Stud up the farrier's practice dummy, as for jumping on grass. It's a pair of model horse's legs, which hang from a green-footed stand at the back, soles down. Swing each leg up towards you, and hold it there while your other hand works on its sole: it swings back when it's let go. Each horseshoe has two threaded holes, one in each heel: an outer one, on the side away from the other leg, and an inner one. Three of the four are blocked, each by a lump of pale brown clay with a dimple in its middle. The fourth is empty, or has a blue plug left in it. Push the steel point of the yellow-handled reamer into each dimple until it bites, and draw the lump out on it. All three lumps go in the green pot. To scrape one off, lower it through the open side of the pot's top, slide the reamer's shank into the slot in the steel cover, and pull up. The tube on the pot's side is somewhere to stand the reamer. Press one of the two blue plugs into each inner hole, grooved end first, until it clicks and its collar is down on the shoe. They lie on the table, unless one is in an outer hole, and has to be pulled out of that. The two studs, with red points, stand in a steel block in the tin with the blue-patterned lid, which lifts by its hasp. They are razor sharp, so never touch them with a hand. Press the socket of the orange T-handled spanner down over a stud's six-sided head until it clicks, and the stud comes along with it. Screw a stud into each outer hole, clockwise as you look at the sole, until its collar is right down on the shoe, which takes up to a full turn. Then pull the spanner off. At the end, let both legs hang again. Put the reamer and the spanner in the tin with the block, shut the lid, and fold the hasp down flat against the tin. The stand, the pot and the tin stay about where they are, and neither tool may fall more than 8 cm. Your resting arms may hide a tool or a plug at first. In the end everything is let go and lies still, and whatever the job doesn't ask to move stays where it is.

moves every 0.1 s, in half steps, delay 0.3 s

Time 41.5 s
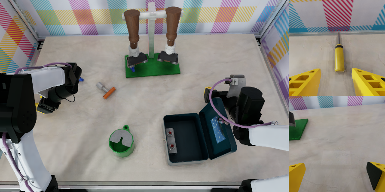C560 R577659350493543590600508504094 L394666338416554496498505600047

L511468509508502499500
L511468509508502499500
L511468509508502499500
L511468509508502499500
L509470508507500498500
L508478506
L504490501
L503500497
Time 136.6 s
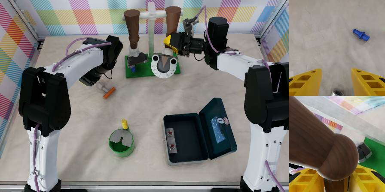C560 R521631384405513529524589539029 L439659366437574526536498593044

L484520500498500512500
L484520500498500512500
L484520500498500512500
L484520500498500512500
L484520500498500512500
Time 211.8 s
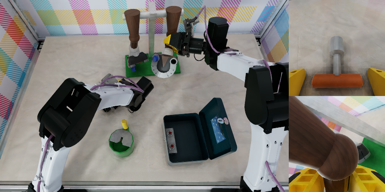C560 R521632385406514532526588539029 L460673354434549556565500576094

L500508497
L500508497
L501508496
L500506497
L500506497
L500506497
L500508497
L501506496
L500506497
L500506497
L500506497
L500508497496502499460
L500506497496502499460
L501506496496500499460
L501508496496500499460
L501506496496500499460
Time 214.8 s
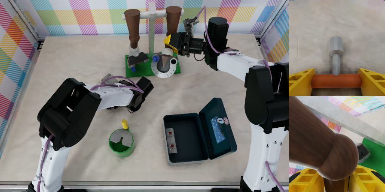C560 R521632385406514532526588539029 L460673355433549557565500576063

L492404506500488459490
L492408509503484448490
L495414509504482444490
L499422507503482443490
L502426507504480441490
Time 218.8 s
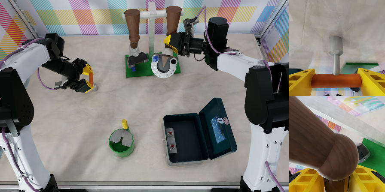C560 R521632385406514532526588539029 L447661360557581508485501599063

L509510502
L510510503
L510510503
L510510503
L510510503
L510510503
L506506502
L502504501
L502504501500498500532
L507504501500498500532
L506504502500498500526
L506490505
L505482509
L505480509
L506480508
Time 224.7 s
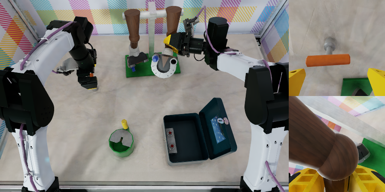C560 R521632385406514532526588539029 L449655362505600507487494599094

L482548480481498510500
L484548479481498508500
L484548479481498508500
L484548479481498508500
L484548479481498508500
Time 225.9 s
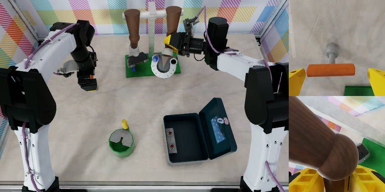C560 R521632385406514532526588539029 L448659361502600502486498599094

L492516488492500504500
L492516488492500504500
L493516489492500504500
L493516489492500504500
L493516489492500504500
L492516491493500502500
L492516491493500502500
L494516492493500502500
L495514491493500502500
L496514492495500503500
L496512492
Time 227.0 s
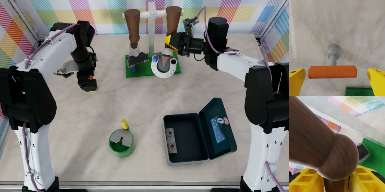C560 R521632385406514532526588539029 L447659361501600501486499599094

L495512493
L494512492
L495512493
L495512493
L495512493
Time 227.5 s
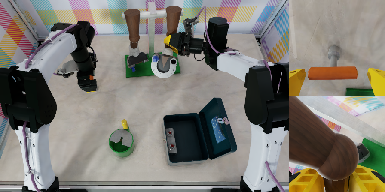C560 R521632385406514532526588539029 L447659361501600501486499599094

L495512493
L495512493
L496512492
L496510492
L498508493
L498508493
L498508493
L498508493
L498508493
L498508493
L498506493
L499504494
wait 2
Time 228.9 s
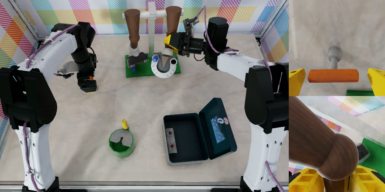C560 R521632385406514532526588540029 L447660360500600500486500599094

hold
L498500499
L497500497
L494500498
L494498498
L496498499
L494496501
L494496501501500498460
L496494502501500498460
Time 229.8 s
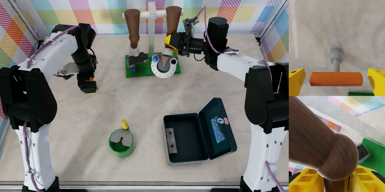C560 R521632385406514532526588540029 L447661359500600498486502599094

L495494503501500498460
L495494503501500498460
L495494503501500498460
L495492503501500498460
L495494503
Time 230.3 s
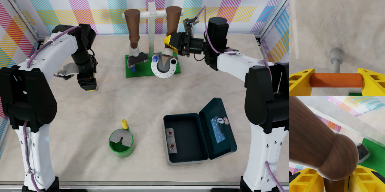C560 R521632385406514532526588540029 L447661359500600498486502599063

L496494502
L497494503
L497494503
L496494505
L496494505
L497494503
L496492505
L495494503
L497494503
L497494503
L497494503
L495494503
L496494505
L497494503
L497494503
L497494503
L497494503
L497494503
L497494503
L497494503
L497494503
L502494504
L506494505
L509494505
L509494505
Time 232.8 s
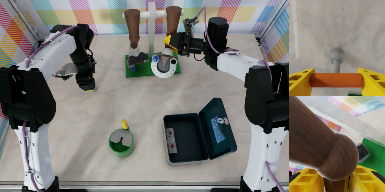C560 R521632385406514532526588540029 L445661359499600497485503599063

L508472506
L508448506
L519434502504508498490
L529434493501512498490
L555456477498522499490
L579468469500532500490
L598480466500538500490
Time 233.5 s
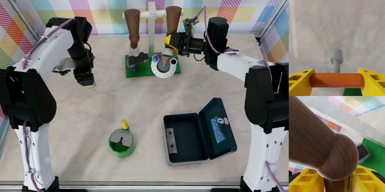C560 R521632385406514532526588540029 L445654361500600500485500599063

L602478464503540500490
L593472465506540499490
L585468469507538498490
L584464463508538496490
L585458459511540496490
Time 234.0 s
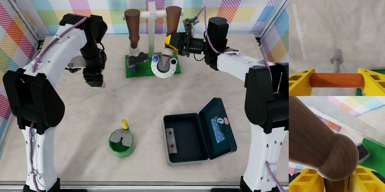C560 R521632385406514532526588540029 L459651355499600498503502600063

L584454460512540495490
L585450453512540495490
L581448448512540495490
L577448447512538495490
L575448443512540495490
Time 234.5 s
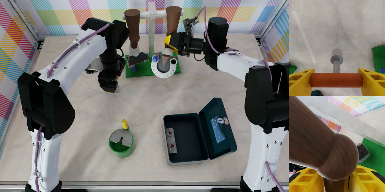C560 R521632385406514532526588540029 L475650349499600498526503597063

L573450439512540495490
L568452439511538493490
L566452435509538495490
L564452434511540493490
L560454433511538493490
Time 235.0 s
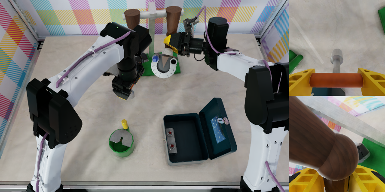C560 R521632385406514532526588540029 L490646339500600500548500588063

L561450428511540493490
L559450427512540492490
L555452429511538493490
L554452425512540492490
L550452422512540492490
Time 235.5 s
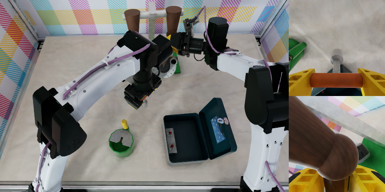C560 R521632385406514532526588540029 L502643328501600501566499575063

L545452426510538490490
L545452423510540490490
L540454419510540490490
L539456421509538492490
L536456415510540490490
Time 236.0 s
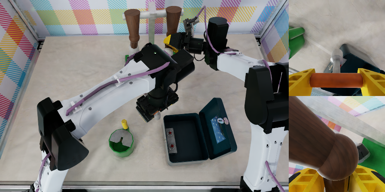C560 R521632385406514532526588540029 L512640314503600502582496557063

L532456420510538490490
L528454428510536490490
L520458447509528489490
L515474463508522494490
L512482473508516494490
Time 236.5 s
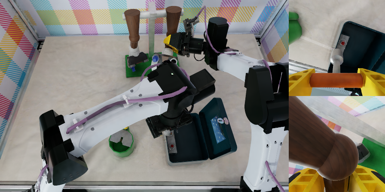C560 R521632385406514532526588540029 L520638299504600502593496537063

L512488476507514495490
L509496479505512497490
L510498485505510497490
L509504489504508498490
L511506493505506497490
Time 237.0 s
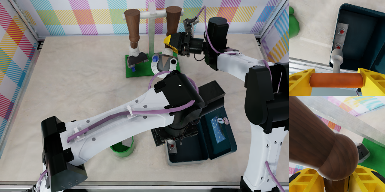C560 R521632385406514532526588540029 L522638293503600502596496528063

L512512492504506498490
L514516493504506498490
L517512495505506497490
L518510494505506497490
L519508495504506495490
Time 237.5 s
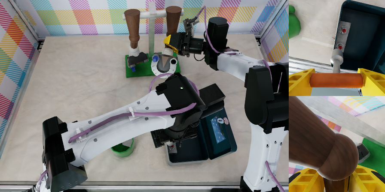C560 R521632385406514532526588540029 L521639292501600501596498527063

L519508495504506495490
L519508495504506495490
L519508495504506495490
L519506495504506495490
L518506497504506495490
L513504497505504497490
L510504500
L507504501
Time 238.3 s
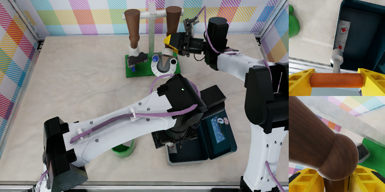C560 R521632385406514532526588540029 L522640292502600501597498525063

L507502501
L506502499
L506502499
L506502499
L506500499
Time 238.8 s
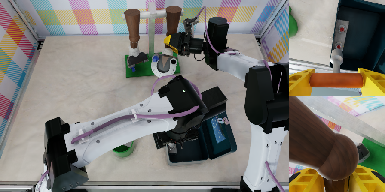C560 R521632385406514532526588540029 L523640292502600502597498525063

L506500499
L506500499
L506500499
L506500499
L506500499
L506500499
L504500498
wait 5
L502496501
L502496501
L499496502
L499496502
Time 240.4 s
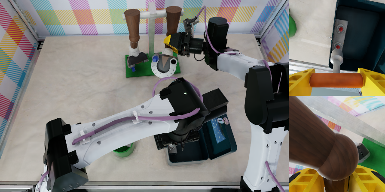C560 R521632385406514532526588540029 L523641291502600503597497524063

L500500500499514502508
L503504500497530503500
L504510501498542506500
L504514501496548507500
L506514499496548507500
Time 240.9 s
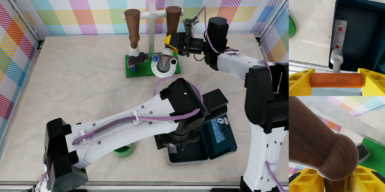C560 R521632385406514532526588540029 L523641291502600503598497521063

L503510500496546507500
L501510498498534506500
L500512497498526506500
L500518497497516503500
L498526499497510503500
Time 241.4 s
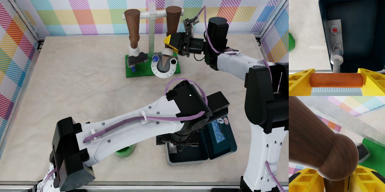C560 R521632385406514532526588540029 L525645292499600502600501495064

L498532499497504503500
L500528500
L504516501
L500514500500502500500
L498516499499504502500
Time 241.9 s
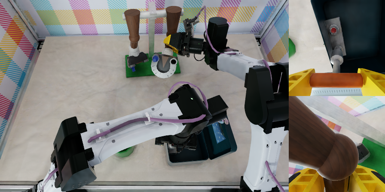C560 R521632385406514532526588540029 L524649292497600501599503487064

L497516497
L497518497497512500500
L497520497497518500500
L497522497497526503500
L498522496497532503500
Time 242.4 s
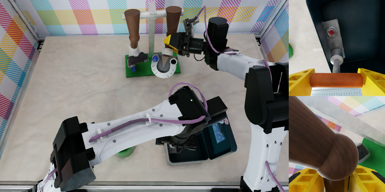C560 R521632385406514532526588540029 L525651292498600502599502486064

L497514497497534503500
L497516497497536503500
L497514497497528503500
L495516496497518503500
L497516495497510503500
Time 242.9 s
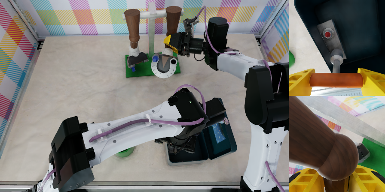C560 R521632385406514532526588540029 L525652292498600502596502470064

L497516495497506503500
L497514497
L497516495
L498514496
L497514497
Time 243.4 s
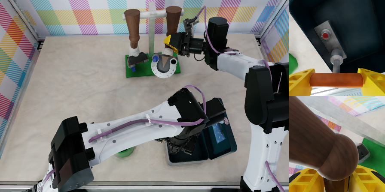C560 R521632385406514532526588540029 L525652292499600502593502462064

L494508498497502503509
L496498499
L496494499
L496488499
L496482499
L496476499
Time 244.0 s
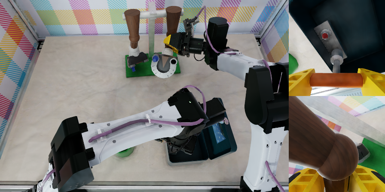C560 R521632385406514532526588540029 L525652292499600502592502462064

L496474499
L494474498
L494472498
L493470499
L491466498497498503500
L490464497497500500500
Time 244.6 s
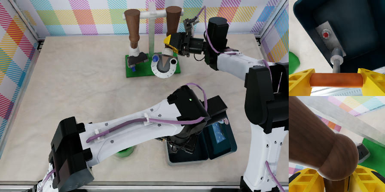C560 R521632385406514532526588540029 L525649292499600503592502461064

L487456497500500497500
L485446496502500491500
L485432496503498487500
L485416496505498481500
L485422496505500484500
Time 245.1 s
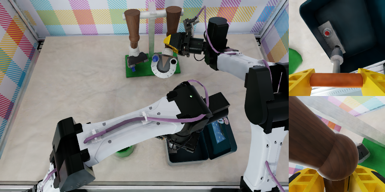C560 R521632385406514532526588540029 L525646292499600503592502461064

L487438494503500487500
L488458496501500493500
L488468496
L488470496
L488470496
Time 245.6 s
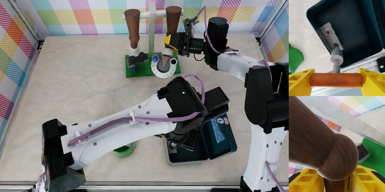C560 R521632385406514532526588540029 L524639292505600505592497461064

L488470496
L488470496
L488470496
L490470497
L491474498
L496482499
L500492500
L503494500
L503494500
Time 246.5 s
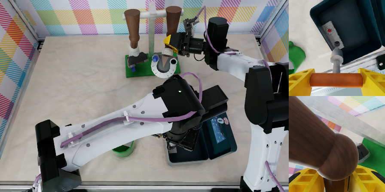C560 R521632385406514532526588540029 L523636291506600505592497461064

L503494500
L504494501
L504494501
L504494501
L504494501
L504494501
L504494501
L504494501
L504494501
L504494501
L499480507506492489490
L493464512512486482490
L498462527517472476490
L510466544522460474490
L525478561524450473490
L525492570523444475490
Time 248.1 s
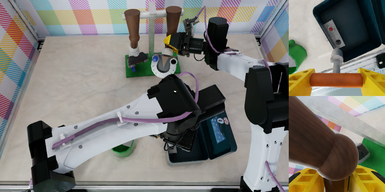C560 R521632385406514532526588540029 L520633291508599507593495462063

L523492570523442475490
L520482570523442472490
L520472570524442468490
L517468571525442466490
L516466570523442465490
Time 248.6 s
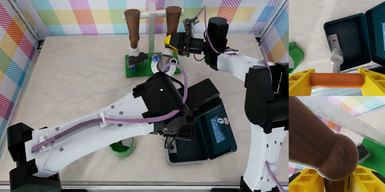C560 R521632385406514532526588540029 L521630297515597521598488485063

L516466570523442465490
L516466570523442462490
L513464570522442461490
L510462570523442459490
L508458569523442457490
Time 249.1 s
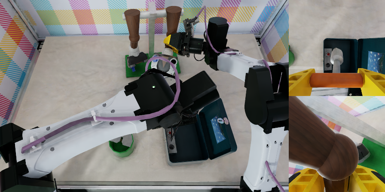C560 R521632385406514532526588540029 L523625306520591537596474512063

L507456568523444457490
L505454566524444455490
L505450566522444454490
L502450564522444454490
L499448564522446451490
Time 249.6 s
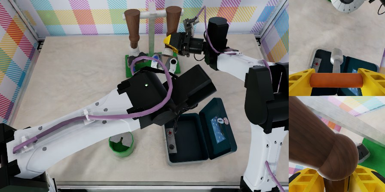C560 R521632385406514532526588540029 L522620314522583551582456536063

L496448561522446451490
L495446560523448449490
L495444560523448449490
L495452560521452452490
L496460561521456455490
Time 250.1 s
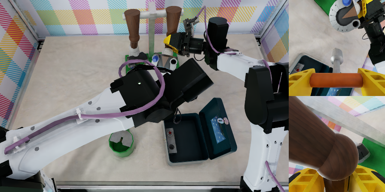C560 R521632385406514532526588540029 L521614321522573564559437551063

L502476561516468464490
L506486556514476473490
L509490549512484479490
L511496543511488483490
L514504540510490488490
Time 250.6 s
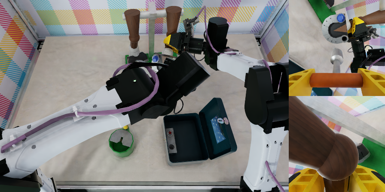C560 R521632385406514532526588540029 L520610328521565573535425556063

L515508538509490489490
L517512540508492491490
L517518540506492492490
L518520538505492494490
L519522534507494495490
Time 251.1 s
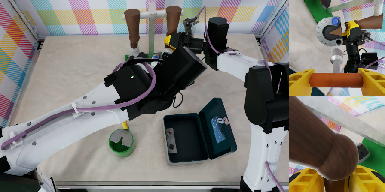C560 R521632385406514532526588540029 L520609332522562576529422555063

L520522529505494497490
L518520528505494497490
L518522528505494497490
L517520527505494497490
L517520527505494497490
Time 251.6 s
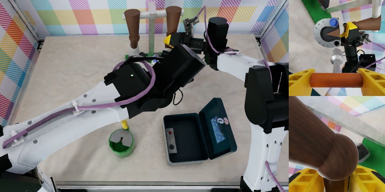C560 R521632385406514532526588540029 L520609333522561576527421555063

L517520527505494497490
L517520527505494497490
L517520527505494497490
L514518524505496497490
L509510518504496495490
L504500511
L504494508
L502494507
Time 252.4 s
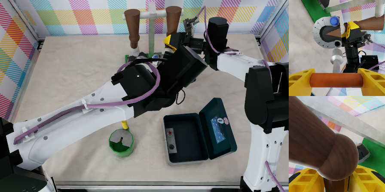C560 R521632385406514532526588540029 L522612336521560577526421555063

L501496506
L502496504
L502496504
L502496504
L502496504
L502496504
L502498504
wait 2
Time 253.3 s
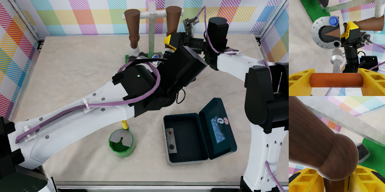C560 R521632385406514532526588540029 L522612336521560578525420554063

hold
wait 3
L499506502
L499510502503498500490
L497516503
L496514502506498499490
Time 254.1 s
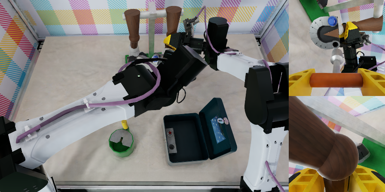C560 R521632385406514532526588540029 L522611337521559578524419554063

hold
L500494500
L501482498
L500480497
L498484496
